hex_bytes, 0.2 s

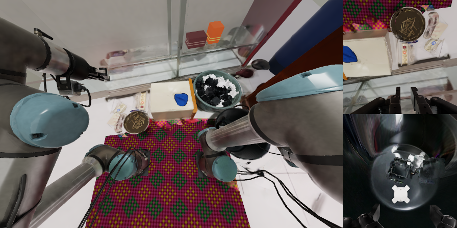R 600 728 147, 0 100 -1, 10 1 100, 87. L -299 331 308, 1 88 48, -100 2 0, 22. Camera 747, -1 93 38, 100 1 0

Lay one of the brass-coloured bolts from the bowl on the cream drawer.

8448086CB800800800003800800800800800800BEB
